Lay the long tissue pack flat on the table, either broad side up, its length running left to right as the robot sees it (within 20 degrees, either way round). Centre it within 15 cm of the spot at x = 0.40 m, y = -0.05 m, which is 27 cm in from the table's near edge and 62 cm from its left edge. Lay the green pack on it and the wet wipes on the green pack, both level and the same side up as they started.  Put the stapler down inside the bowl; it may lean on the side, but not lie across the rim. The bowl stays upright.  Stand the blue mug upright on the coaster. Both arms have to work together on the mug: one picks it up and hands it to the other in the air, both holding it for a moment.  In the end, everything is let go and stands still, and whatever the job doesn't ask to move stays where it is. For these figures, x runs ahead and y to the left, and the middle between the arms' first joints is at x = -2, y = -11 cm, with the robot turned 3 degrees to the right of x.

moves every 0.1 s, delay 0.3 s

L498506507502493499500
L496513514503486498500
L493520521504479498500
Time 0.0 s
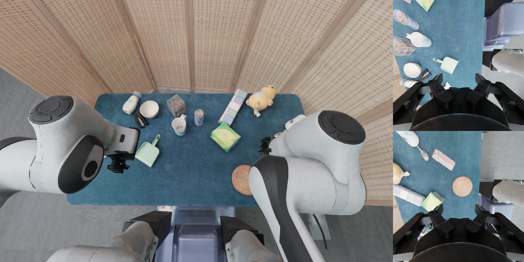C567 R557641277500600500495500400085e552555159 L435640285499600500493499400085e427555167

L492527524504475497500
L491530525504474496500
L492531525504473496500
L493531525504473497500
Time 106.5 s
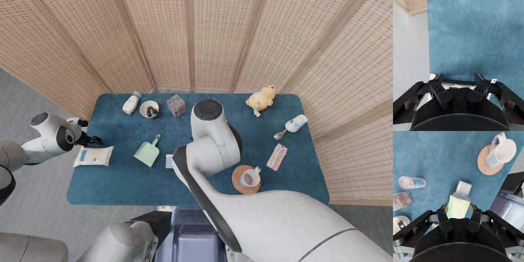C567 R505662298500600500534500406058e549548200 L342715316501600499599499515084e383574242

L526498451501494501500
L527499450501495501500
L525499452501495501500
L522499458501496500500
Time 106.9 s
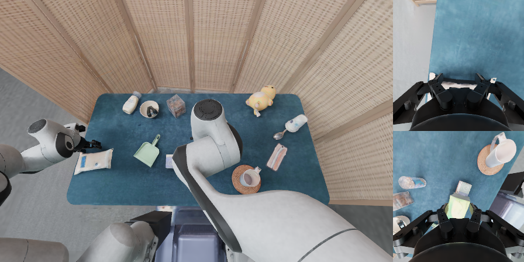C567 R505662298500600500534500406058e549548200 L345715308501600499597500523084e386570239

L519498464501496500500
L517499469501496500500
L515499473502497501500
L514499476502497501500
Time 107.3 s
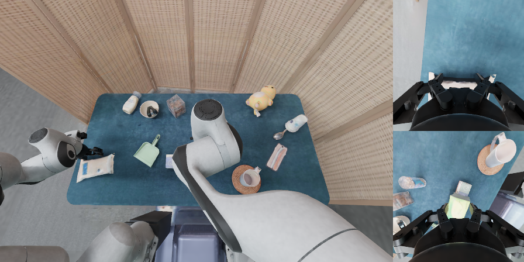C567 R505662298500600500534500406058e549548200 L349715298501600498597500524084e389566236

L513500479502497501500
L512500480502497501500
L511500480
L511500479
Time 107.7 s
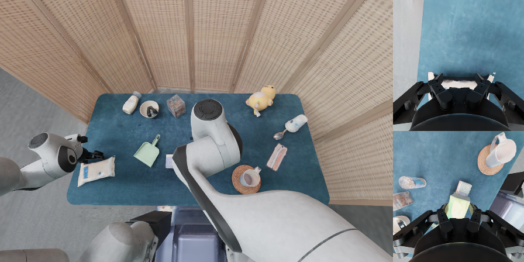C567 R505662298500600500534500406058e549548200 L351715294501600498597500525084e390564234

L511500480
L509500483
L508500485
L507500487
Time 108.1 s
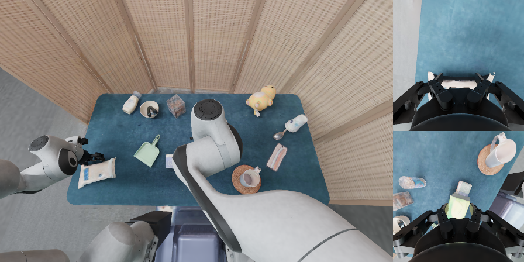C567 R505662298500600500534500406058e549548200 L352715292500600499597500525084e391563233

L507500488
L507500488
L506500489
L506500489
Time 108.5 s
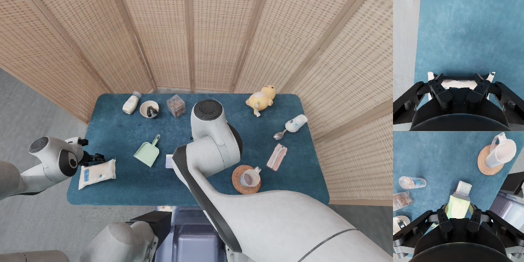C567 R505662298500600500534500406058e549548200 L353715291500600499597500526084e392563232

L506500491
L505500492
L505500493
L505500493
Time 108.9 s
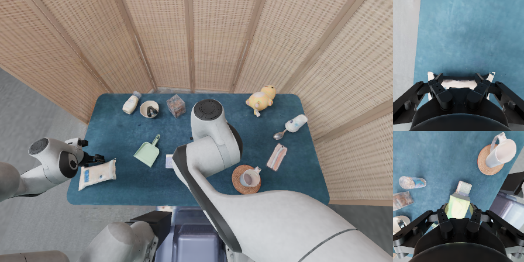C567 R505662298500600500534500406058e549548200 L353715290500600499597500526084e392562232

L505500493
L505500493
L504500494
L504500495
L502500498
hold
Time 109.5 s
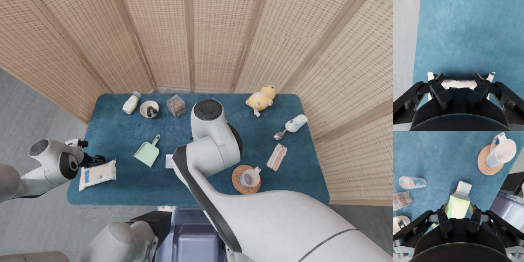C567 R505662298500600500534500406058e549548200 L354714289500600500596500527084e392562231

hold
hold
hold
R489504499 L498496511
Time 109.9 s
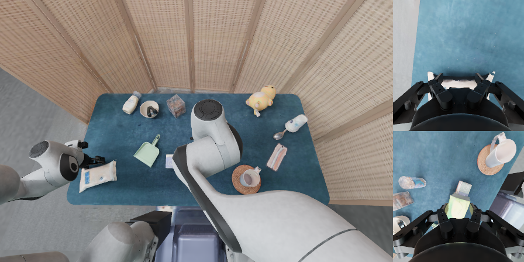C567 R505662298500600500534500406058e549548200 L354714288500600500596500528084e393562231

R478508498 L495491520
R465513497500501500500 L492488521500506500500
R454519496 L489485519499511500500
R453521497 L487485513498514499500
R451522498498503500500 L485486505498517499500
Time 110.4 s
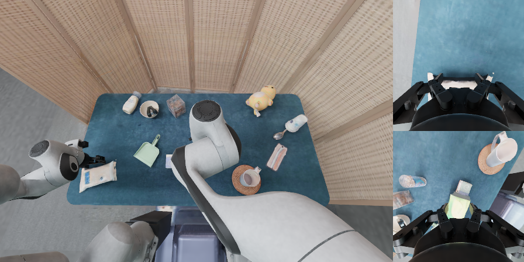C567 R502663297500600501535501406058e548548200 L355714290499600501596500527084e393562231

R450522501498503500500 L483486500498519499500
R449521504499503500500 L484487496498519499500
R447521504499503500500 L484488494498520499495
R445522504498503500500 L485489494498520500495
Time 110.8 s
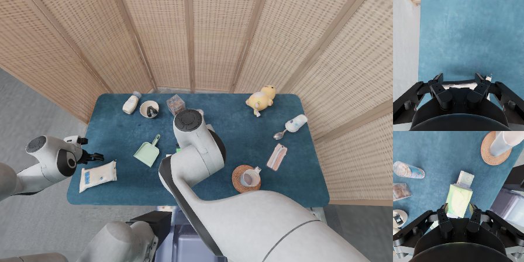C567 R491667294500600501534501406058e545548203 L353711293499600501599500516084e393561230

R446522503498503500500 L486490494499520500500
R445522504498503500500 L487490493498520500500
R445523504498503500500 L487490492498521499500
R446523504498503500500 L488490491498521499500
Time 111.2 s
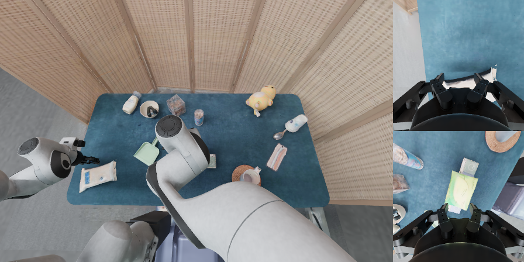C567 R476672292500600502533502406058e540550211 L348709290499600501600501497079e392561227

R445524503498503500500 L488490491498521499500
R444525503498504500500 L488491490498521500500
R445525503498504500500 L488491490498520500500
R444525503498504500500 L489491490498520500494
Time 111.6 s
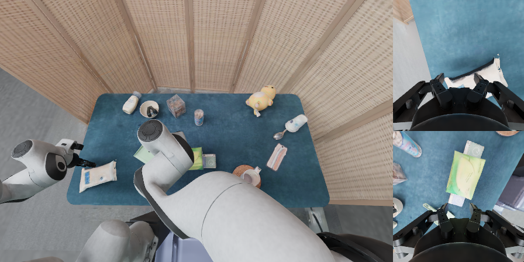C567 R465676291500600502533502405058e536553217 L346708287500600501598501482079e391560225

R444526503498503499500 L489491489498521499494
R445525503498503499500 L490491488498521499500
R445526502498503499500 L490491488498521499500
R445526502498504499500 L490492488498521500500
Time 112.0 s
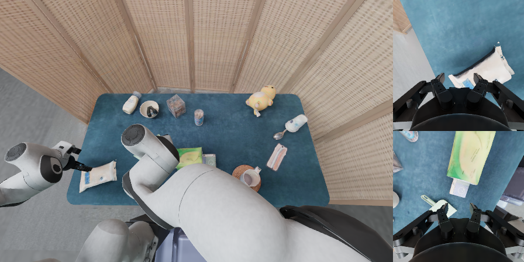C567 R450682290499600501531502405058e528558225 L342707284500600502593501462073e390560222

R447526502498504499500 L490492488498520500500
R447527502498504498500 L491492488498520500495
R448527502498504498500 L490492488498521500495
R449527503498503497500 L490492487498521499500
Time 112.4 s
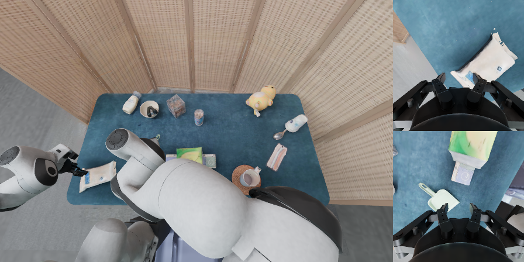C567 R437686289498600502530502405058e522563230 L340706281500600502586501448073e390559220

R450528503498503497500 L490492487498521499500
R450528504499504497500 L490493487498521499500e505497496
R451529504499504496500 L490493488498520500500e505497497
R450529504499504496500 L490494488498520500500
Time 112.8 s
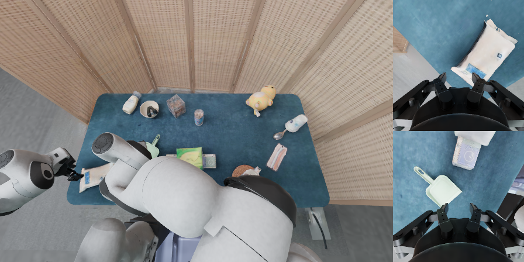C567 R422691286497600501530502404058e513571234 L337706277500600502573501432068e390559218

R449530503499504496500 L490494487498520499500
R450530504499504497500 L489494486498520499500
R454529504499504497500 L489495486498519499494
R460527505500503496500 L490496488499518499494
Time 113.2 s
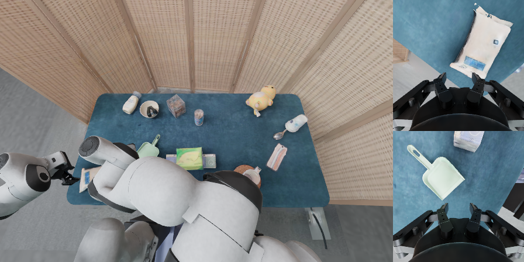C567 R410696285497600500528501404058e506578237 L335705274499600501562502421068e389559217

R466524506500503496500 L492496491499516499500
R472522506500503496500 L494497493498514499500
R478519505500503497500 L495497495498512499500
R482518505500503497500 L496499497498512499500
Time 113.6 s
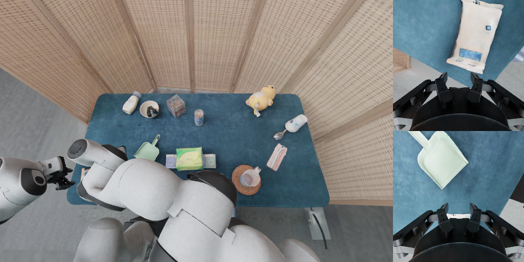C567 R397701284497600500528501404058e498589238 L331705270499600501547502412062e389559215

R486517505500503496500 L496501497499512499500
R488516504500503496500 L496502497499512499500
R488515503500503496500 L496504498499512499500
R488515502501503497500 L495505499499512499500
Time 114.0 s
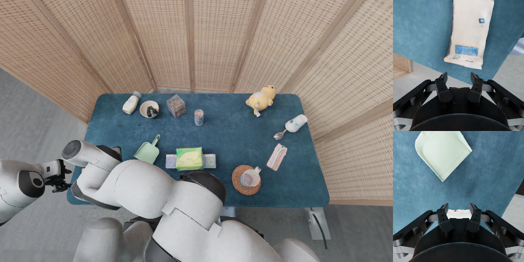C567 R391703284497600500527500404058e494595238 L330705268499600501539501408062e388559214

R489515502501503497500 L495506500500512498500
R493515502500503496500 L495505501500509498500
R496514503500502496500 L494503502500506499500
R498513503500502496500 L494502504500504499500
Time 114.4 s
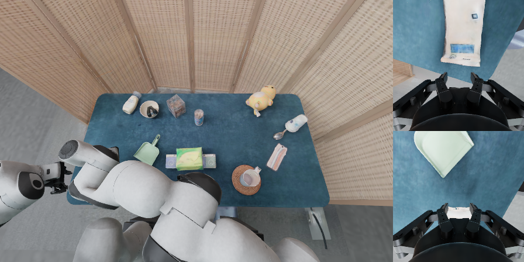C567 R388704284497600500527500404058e492598238 L330706267499600500531500405062e388559213

R499512503500502496500 L494501505500504499500
R500512503500502496500 L494500505500504499500
R500511502500502496500 L494501505500503499500
R500511502501502497500 L494501505500503499500
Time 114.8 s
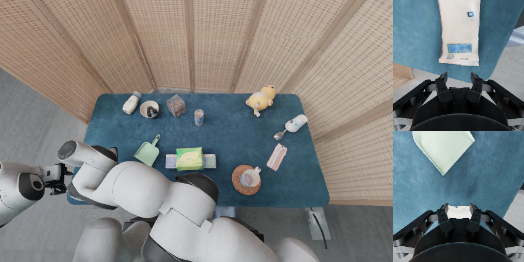C567 R387705284497600499526500404058e491600238 L330707266499600500528500404062e387559213

R500511501501502497500 L494501505500503499500
R501512501501502497500 L494500505500503499500
R501512501500502497500 L494500505500503499500
R501512502500502497500 L494500505500503499500
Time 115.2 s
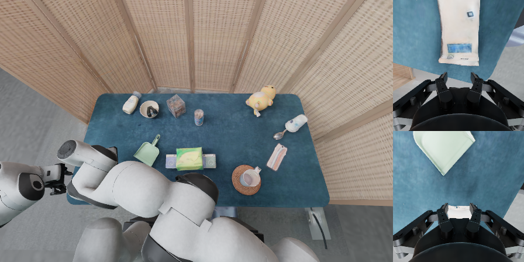C567 R386705284497600500526500404058e491601238 L330707266499600500527500404062e387560213

R501512502500502497500 L494500505500503499500
R501512502500502497500 L494500505500503499500
R501512502500502497500 L495501505
R501511501500502497500 L496501504
R500510501500502497500 L498501502
R499507500
R498504500
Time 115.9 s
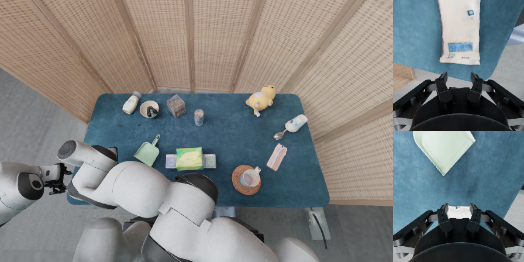C567 R387706285498600500526500403058e490601238 L329707267499600500525501403062e387560213

R499502500
hold
hold
hold
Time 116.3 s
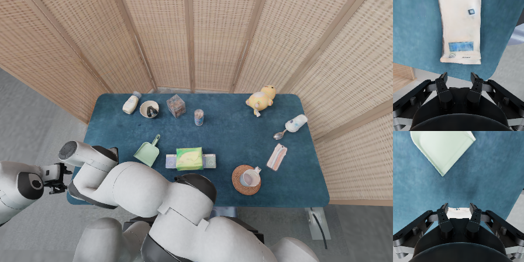C567 R387707285499600500525500403058e490603238 L329707267499600500525500403062e386560213

R500502500
R499502500
hold
hold
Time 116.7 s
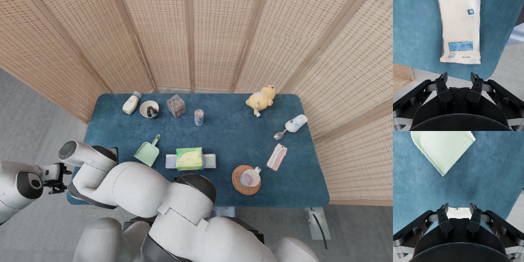C567 R387707285500600500525500403058e489603238 L329707267500600499525500403062e386560213

hold
hold
hold
hold
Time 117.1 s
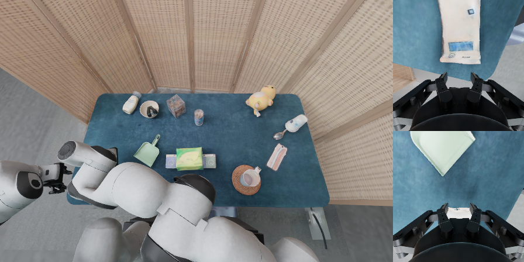C567 R387707285500600500525500403058e489604238 L329707267500600500525500403062e386560213

hold
hold
hold
R500503500500498500500 L504503498500499500500
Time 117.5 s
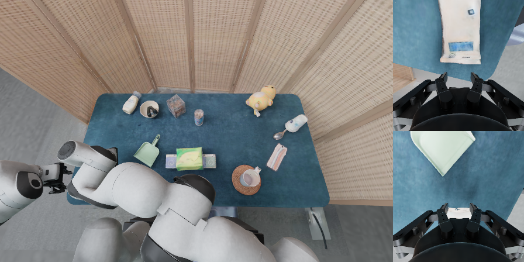C567 R387708285500600500524500403058e489604238 L329707267500600500525500403062e386560213

R500506499500497500500 L507506495500497500500
R500511499500497500500 L507511495500497500500
R500514500500497500500 L507515495500497500500
R499516501501497501500 L505518496501497501500
R498517503501497501500 L502520497501497502500
R497517503501497502500 L501520499501498503500
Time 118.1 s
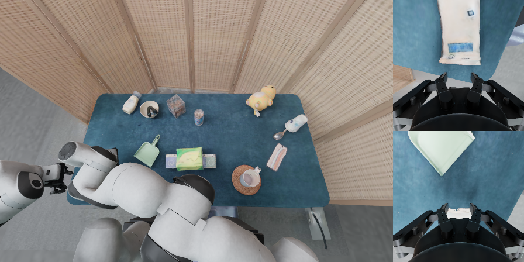C567 R387710284501600499525499403058e488605238 L330708266502600499525499403062e385561213

R496515504501497502500 L500519501501498503500
R496512504501497502500 L500514502501498503500
R496510504502497502500 L498512503501498503500
R495509504502497503500 L497511503501498503500
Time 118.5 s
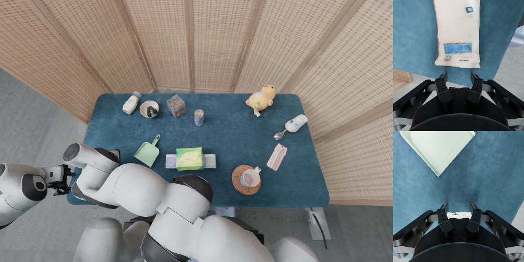C567 R388714284502600499525498403058e488607238 L331713265503600499526498403062e382563214

R495508504502497503500 L496509503501499504500
R495511504501497503500 L496510504501499504500
R496513503501497502500 L496511504501498503500
R496514503501497502500 L496511503501498503500
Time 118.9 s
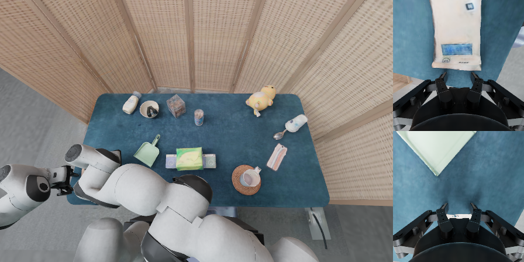C567 R388716284502600499525498403058e487609238 L332716265503600499526498403062e380564214

R496513503501497502500 L496510503501498503500
R496513503501497502500 L496510503502498502500
R496513503501497502500 L496510503502498502500
R496513503501497502500 L496510503502498502500
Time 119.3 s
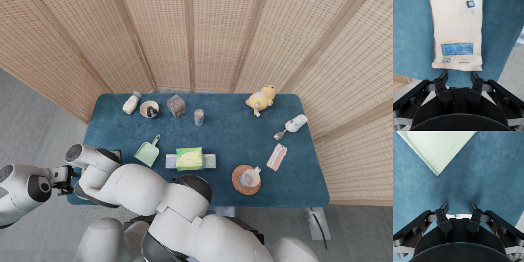C567 R388716284502600499525498403058e487609238 L332716265502600499526498403062e380565215

R496513503501497502500 L496510503502498502500
R496513503501497502500 L496510503502498502500
R496513503501497502500 L496510503502498502500
R496513503501497502500 L496510503502498502500
R492508501501497502500 L496506503502498502500
R489503500501497502500 L496503503502498502500
R485503499501497502500 L496503503502498502500
R484504498501497502500 L496503503502498502500
R484504498501497501500 L496503503502498502500
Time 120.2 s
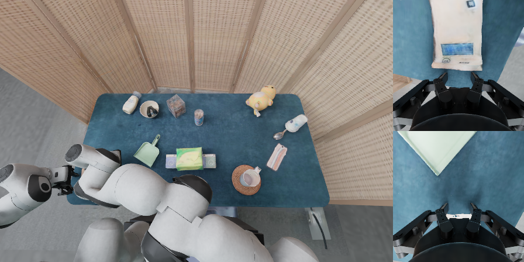C567 R387716284502600499525499403058e487610238 L332717265502600498526498403062e380565215

R485504498 L496503503502498502500
R485504498 L501503504502498502500
R484504497 L505504504502498502500
R484504496500498503500 L510504505
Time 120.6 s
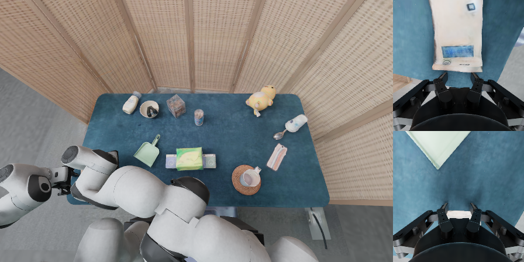C567 R384716284502600500525500403058e486612237 L331716265502600498526498403062e380565215

R485504496499498503500 L511504505
R484504495499498503500 L514504505
R482504494499498504500 L517504506
R480505494500498504500 L521504506
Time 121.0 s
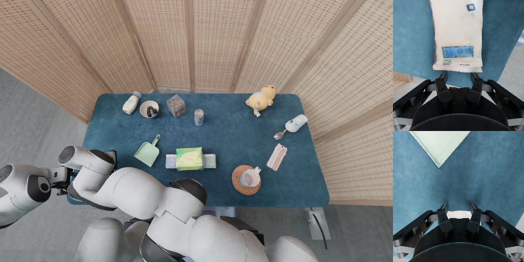C567 R383716284503600500525500403058e484616236 L330716265501600499526499404062e380565215

R479505493500498505500 L523505507
R480504493500498505500 L523505506
R480504493499498505500 L523505506
R480504492499498506500 L523504506
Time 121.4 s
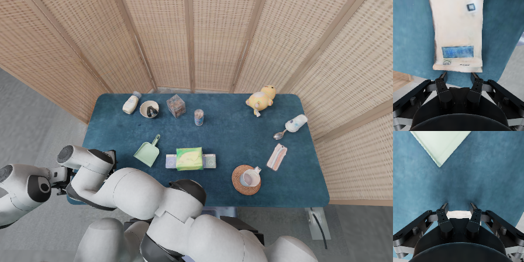C567 R382716284505600500525499403058e484618235 L330716266500600500526500404062e380565215

R480504492499498506500 L523504506
R480504492499498506500 L524505505
R481504492499498506500 L524505505
R481504492499498506500 L524505505
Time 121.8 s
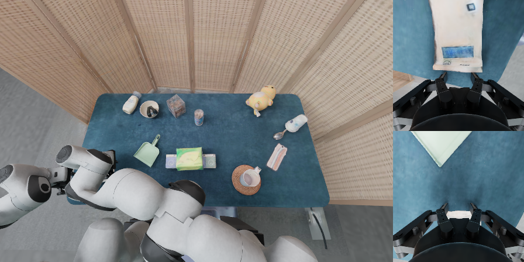C567 R382716284506600500525499403058e483620235 L330716266500600500526500403062e380565215

R481504492500498507500 L524505505
R481504492500498507500 L524505505
R485495490500498507500 L528496504
R489487488500498507500 L532487502
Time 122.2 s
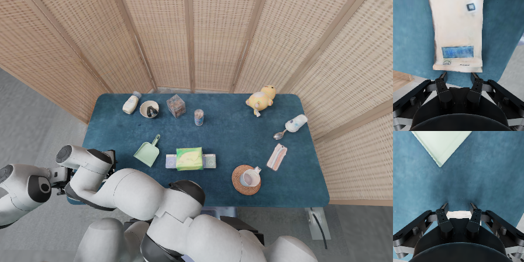C567 R382716284506600500525499403058e483619235 L330716266500600500526500403062e381564215

R497472487500498507500 L540473501
R505458485499498506500 L547460500500499499500
R517451486498500506500 L559456502499501499500
R526449486498501506500 L568457503498502499500
R532455485498501507500 L574465503496503499500
R535462484498501507500 L577473501495503499500
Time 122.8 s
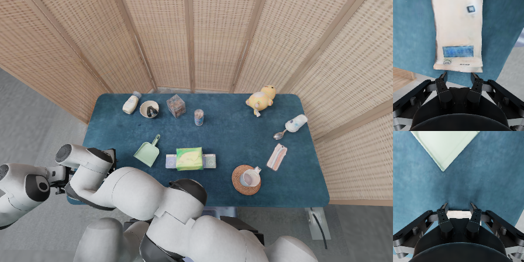C567 R385710286506600502525500403058e486611236 L333708268500600503527503404062e388560214

R526471479497501508500 L568484496494502499500
R525475478497501508500 L566488495494502499500
R524475478497501509500 L565489495495502499500
R517477479497500509500 L558492496495502498500
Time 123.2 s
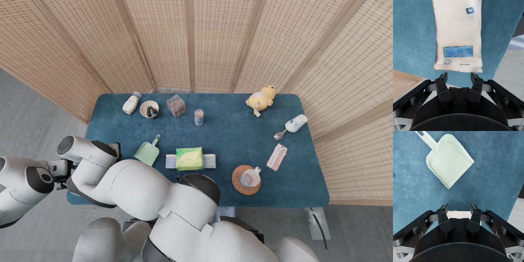C567 R397701290508600502523501403058e492597237 L344698273499600505525505403062e402553215

R519476481497501510500 L561491498495502499500
R522475482497501510500 L563490500495503499500
R516477481498501510500 L557492498495502499500
R518476482498501510500 L559491499495502499500
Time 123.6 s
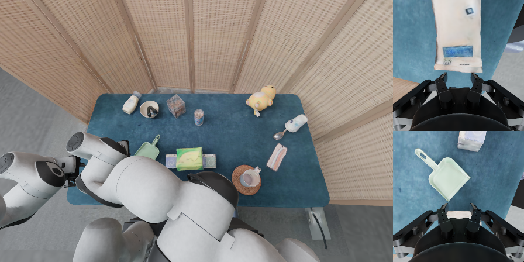C567 R410696292509600502521500402058e500585237 L357693275499600504522504403062e418550217

R519475482498501510500 L561491499495502499500
R513477482498500510500 L555493497496502499500
R516476483498500510500 L558492498496502499500
R518475484499500510500 L560491499496502499500
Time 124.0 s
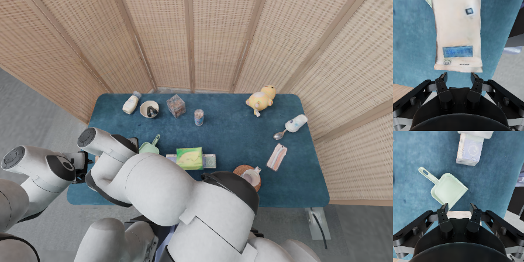C567 R421693294509600501518500402058e507577236 L368689279499600504520504402062e431549216

R512477483499500510500 L554494497496501499500e541504478
R515476484499500510500 L557493498496501499500e541505474
R518476484500501510500 L560492498497500499500
R511478484500500510500 L553494497497499498500
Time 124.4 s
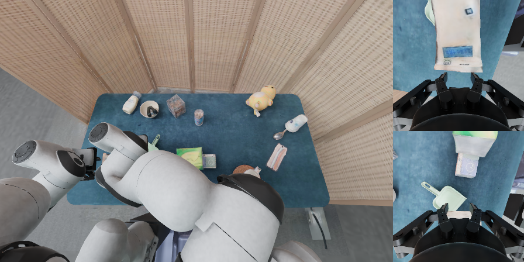C567 R432689295509600500516499401058e513571234 L379685282499600503516503401062e442549213

R514476485500500510500 L556493497497499498500
R516476485501501510500 L558492498497499499500
R510478485501500509500 L552494497498499499500
R514478486501501509500 L556493498
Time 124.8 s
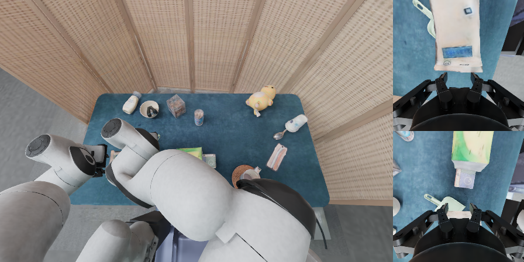C567 R443685296508600499514498401058e520565232 L390682284499600502513502401062e450551208

R516477486501501509500 L559493498498499499500
R510480486501500510500 L553495497497498499500
R514479487502501510500 L556494498498498499500
R516479488502501509500 L559493499498498498500
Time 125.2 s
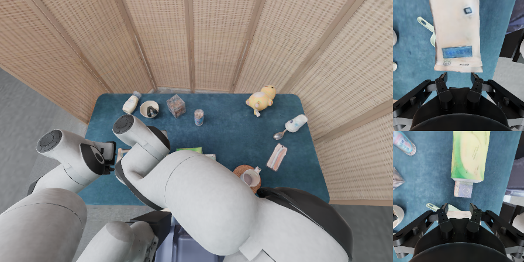C567 R453682297509600499512498401058e525561229 L399679286499600502511502401062e456552203

R510481487502501509500 L553495498498498498500
R514481488502501509500 L556494499498498498500
R517481488503501509500 L560492500498499498500
R511483488503501509500 L554493501498498498500
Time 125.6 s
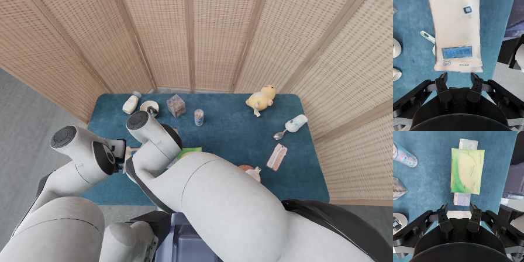C567 R464679298508600498510497401058e530557225 L410676288499600502509502400062e461554197

R515483489503501509500 L558492502499499498500
R518484489503501508500 L561492502
R511486489503501508500 L555494501499498497500
R515487489503501508500 L558494501499499498500
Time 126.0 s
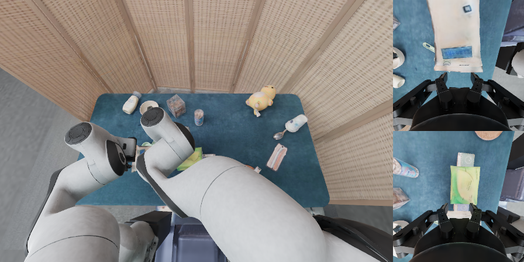C567 R474676298507600497508497400058e535554220 L420674289498600501507501400062e464557192

R517487489503501508500 L561494501
R511489489504501508500 L555494501499499497500
R515490489504501508500 L559495501499499497500
R518492489504501508500 L562497501499499497500
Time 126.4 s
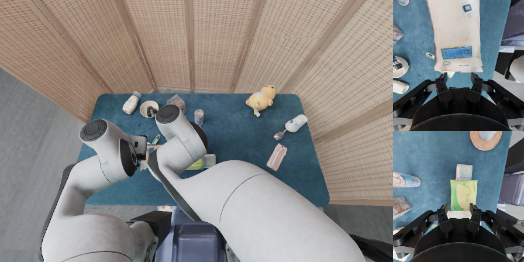C567 R487673299507600497506496400058e540551215 L432673290498600501504501400062e466558188

R512493489504501507500 L556498500499499497500
R516497490504501507500 L559501501499499497500
R518501490504501507500 L562504501499499497500
R511501490504500507500 L555505500498498497500
